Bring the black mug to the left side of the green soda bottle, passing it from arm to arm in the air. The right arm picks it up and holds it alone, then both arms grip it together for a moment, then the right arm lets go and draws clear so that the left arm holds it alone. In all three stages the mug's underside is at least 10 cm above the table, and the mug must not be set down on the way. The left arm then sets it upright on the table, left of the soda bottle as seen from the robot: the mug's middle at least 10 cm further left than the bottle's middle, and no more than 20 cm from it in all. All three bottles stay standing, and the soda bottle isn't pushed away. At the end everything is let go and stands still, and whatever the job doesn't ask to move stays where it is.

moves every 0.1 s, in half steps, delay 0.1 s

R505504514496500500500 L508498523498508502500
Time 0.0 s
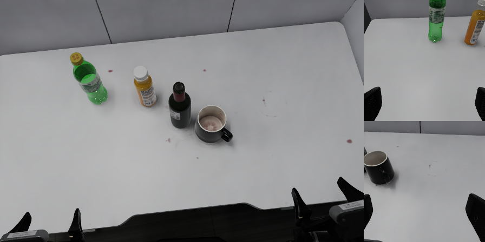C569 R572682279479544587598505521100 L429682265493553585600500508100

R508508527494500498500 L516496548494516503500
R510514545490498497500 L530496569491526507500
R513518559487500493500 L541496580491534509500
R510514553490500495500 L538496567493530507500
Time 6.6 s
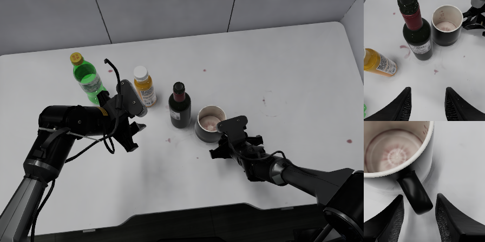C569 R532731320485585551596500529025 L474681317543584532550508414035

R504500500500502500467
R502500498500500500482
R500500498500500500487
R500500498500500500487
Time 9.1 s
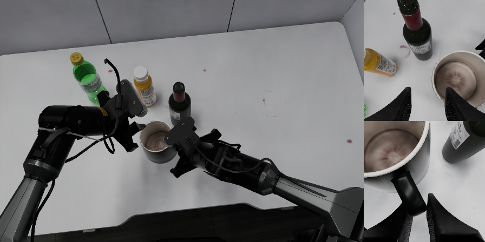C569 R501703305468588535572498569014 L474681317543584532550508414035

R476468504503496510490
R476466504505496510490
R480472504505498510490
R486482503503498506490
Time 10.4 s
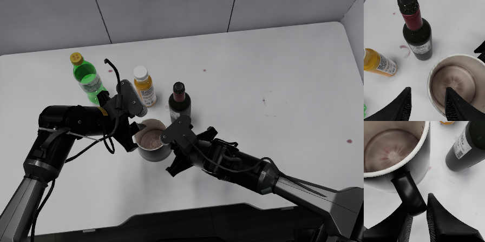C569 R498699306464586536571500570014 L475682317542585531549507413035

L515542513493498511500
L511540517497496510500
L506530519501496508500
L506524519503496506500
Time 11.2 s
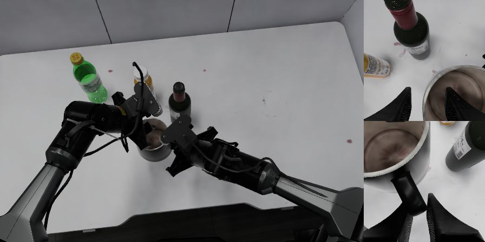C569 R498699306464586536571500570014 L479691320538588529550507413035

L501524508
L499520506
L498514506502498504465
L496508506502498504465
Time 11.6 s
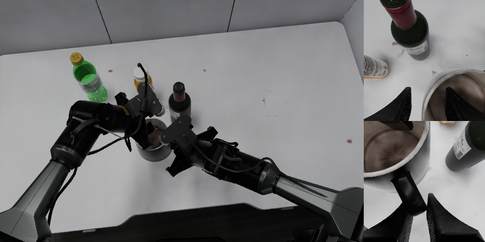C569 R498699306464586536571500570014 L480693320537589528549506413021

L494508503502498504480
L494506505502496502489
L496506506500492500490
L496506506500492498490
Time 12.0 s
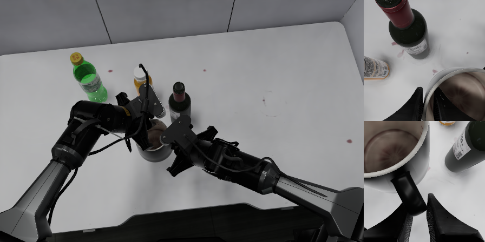C569 R498699306464586536570499572014 L480693320536589527547508412011

L496504506500492498490
L496502506500494500490
R496496500 L498500506
R496496500 L498500506
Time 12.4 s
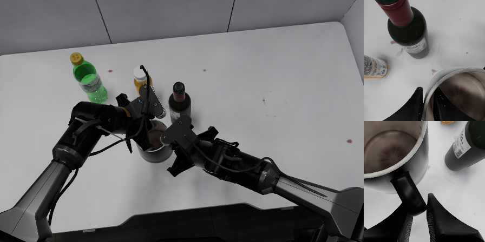C569 R498699306465586536571499571014 L480694320536589527549507413011

R496496500 L498498506
R496498500 L498498506
R496496498 L498498506
R496498500 L498498506
R496498500 L498498506
R496498500 L499498506
R498498500500500500537 L500500502
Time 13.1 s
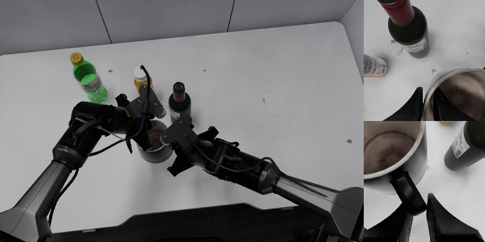C569 R498699306465586536571499570014 L480694320536589527549507413011

R500498500500500500537 L500500500500500500490
R506490495500498498528
R527500488497498490508 L505490492
R544490480495498486500 L507486487500508500491
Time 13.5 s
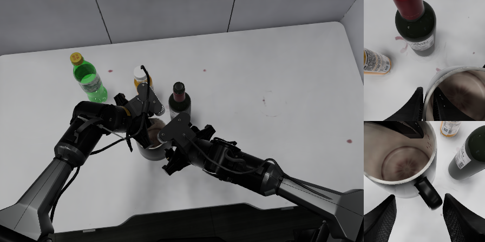C569 R495691305457582539571504570049 L478696322534590529553507415010

R557476471495498484500 L507484487500508500491
R556490475496500482500 L507486487500508500491
R560490475496498480500 L507486487500508500491
R564486473494498477500 L507486491500506498491
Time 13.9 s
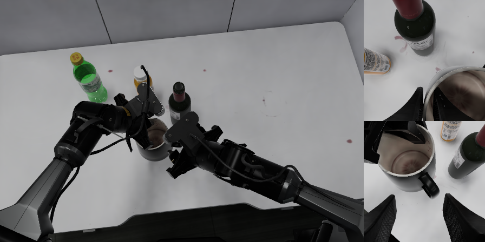C569 R499681301456581539571506570049 L478696321534590527551507414010

R564488477494498477500 L504488494
R562492479494498477500 L476494500
R560498481496498478500 L447500506
R549514486496498478500 L421508507500494500491
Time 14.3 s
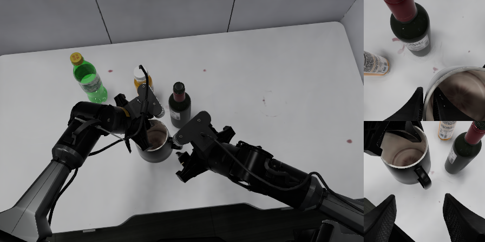C569 R504673298456581539571506570049 L475693321536589528550508414010

R539528493496498478500 L407516506498486502491
R530540499494498477500 L405520504496482502491
R528544500494498477500 L434516500496486500491
R528544500496498480500 L436514501496484500491
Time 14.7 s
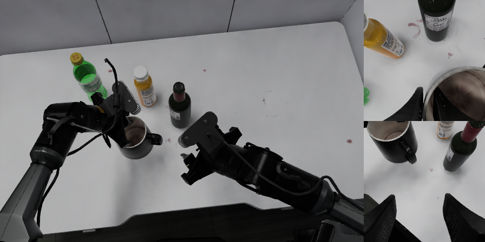C569 R505671297456581538571506570049 L461695323532589531556508418010

R528544502496498480500 L428516502496478500491
R524540502496498482500 L415516503494474499491
R518530502497500486500 L432516502496478500491
R510520503497500492500 L432516502496478500491
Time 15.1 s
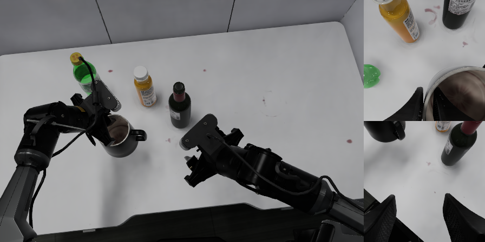C569 R508675296461584537570502571049 L450695324528590534565508424010

R504514502 L426516502496474498491
R502506504 L413518505496468498491
L432516502498476500491
L431516504498474500491
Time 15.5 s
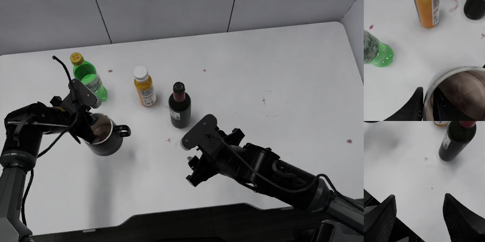C569 R509676297463585536571501571049 L438697324524590536575507434010

L425518508498472500491
L411520511498466500491
L433518510498472500491
L433522512498472500491
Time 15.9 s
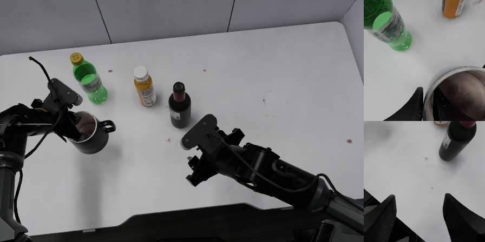C569 R509676297463586536571501571049 L428697325519590539583507444010

L424524516498470500491
L408526518498466502491
L426520516498474502491
L426520520498474502491
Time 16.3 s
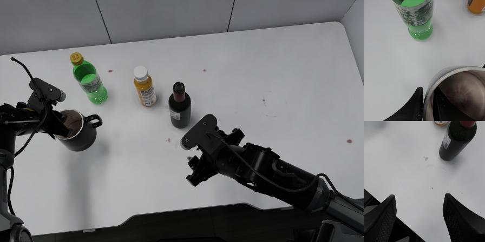C569 R509677297463586536571501571049 L418700327514590541590506456010

L422524521498472502491
L408528524498466502491
L424524520498472502491
L428530526500474504491
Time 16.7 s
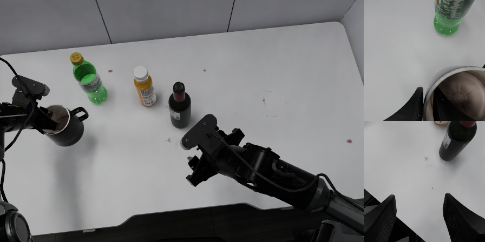C569 R509677297463586536571501571049 L407702330508591541595506469010

L427534534500474504491
L418542541500470502491
L433534532500476502491
L441544531500480502491
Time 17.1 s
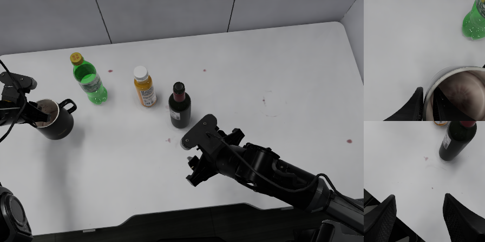C569 R509677297463586536571501571049 L397707337502591542598506481010

L447552534498482504491
L447560536498482504491
L451554530500482504491
L462548519502488504491
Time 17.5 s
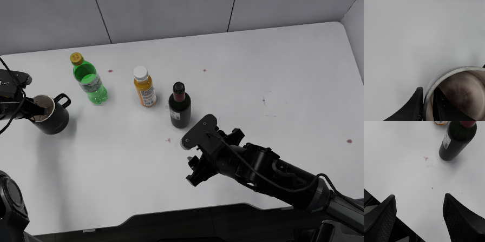C569 R509677297463586536571501571049 L392716342499592540599506488010

L471542512502492502491
L477538506
L482538502
L486534501
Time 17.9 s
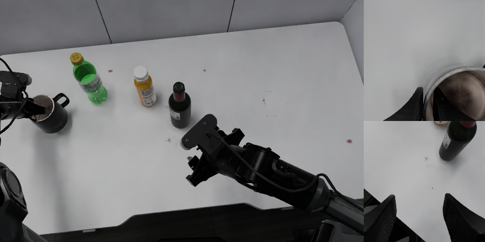C569 R509676297463585536571501571049 L390720343498591541599507489010

L488532499
L488532497
L488532495
L488532495
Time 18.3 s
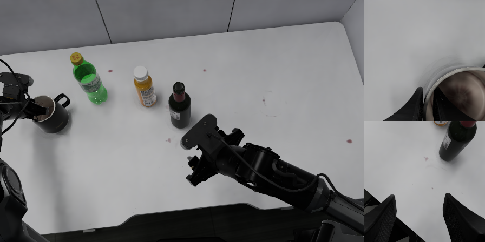C569 R509676297463585536571501571049 L389723344498591541599507489010

L488528495
L490522495
L491516493
L491514493
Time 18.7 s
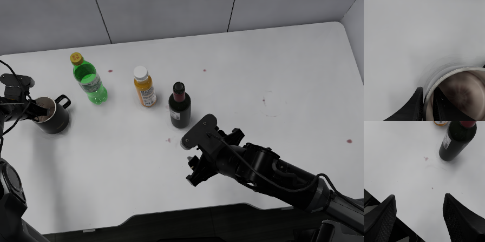C569 R509676297463585536571501571049 L389724344498591541599507489010

L491514493
L491514493
L493512493
L496508496
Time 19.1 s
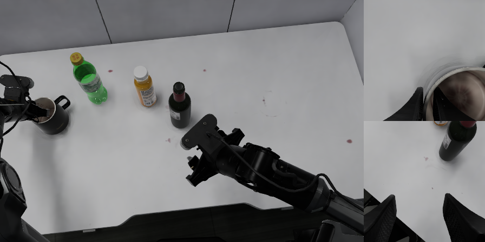C569 R509676297463585536571501571049 L388725343497591541599508491010

L498508496
L500508496
L500506496
L500506496
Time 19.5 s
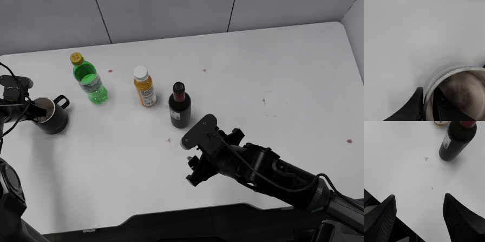C569 R509676297463585536571501571049 L388725344497591542599508491010

L500506496
L500506496
L500506496
L500506496
L500506496
L500504498
L500504498
L500504498
L500504498
L500504498
L500504498
L500504498
L500504498
L500504498
L500500498500500500529
L498498498500500500529
L499480490500500500522
L501458488
L507422470
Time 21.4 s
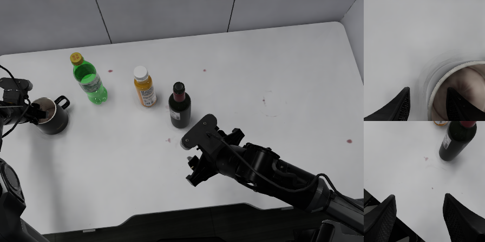C569 R509676297463585536571501571049 L387726342497591540599507493038

L510394453
L511400443
L511418439
L512450459
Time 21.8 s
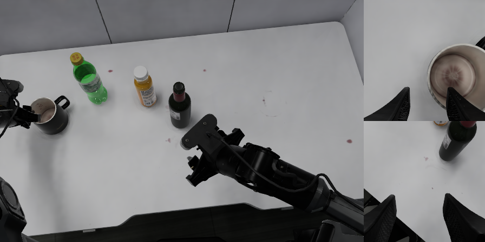C569 R509676297463585536571501571049 L388713333497591541600507493038

L510468481
L508478497
L506480501
L506480501
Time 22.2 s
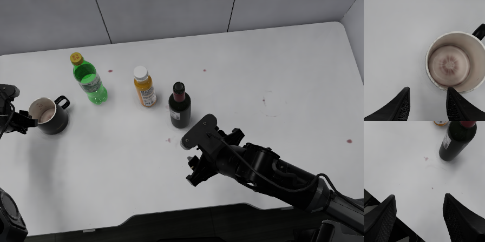C569 R509676297463585536571501571049 L388711330497591541600506493038

L506480501
L506482502
L504488502
L502494502
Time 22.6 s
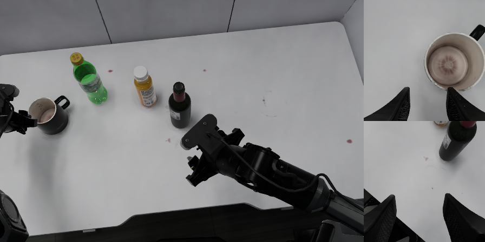C569 R509676297463585536571501571049 L389710330497591541600507493038

L500496504
L500496504
L498496504
L500496504
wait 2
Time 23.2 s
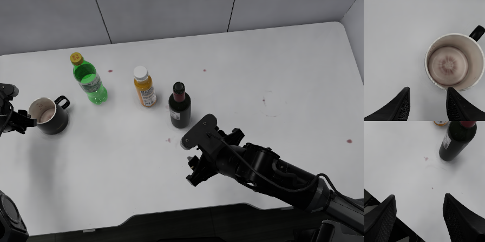C569 R509676297462585536571501571049 L388709330496591542599507492038

hold
hold
hold
hold
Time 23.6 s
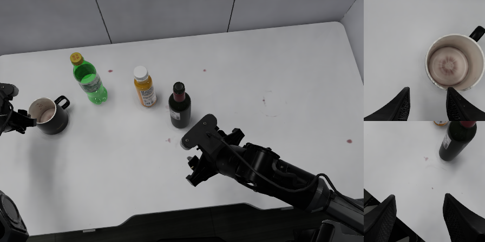C569 R509676297462585536571501571049 L388709330496591542599507492038

hold
hold
hold
hold
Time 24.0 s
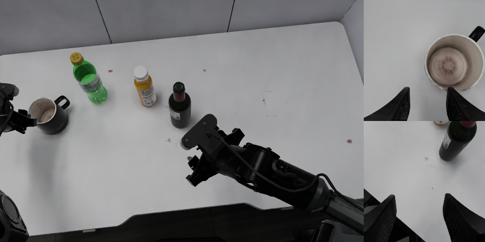C569 R509676297463585536571501571049 L389709330497591542599507492038

hold
hold
hold
hold
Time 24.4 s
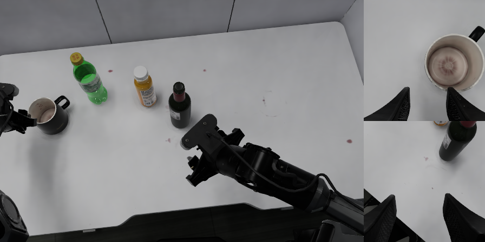C569 R509676297463585536571501571049 L389709330497591542599507492038

done
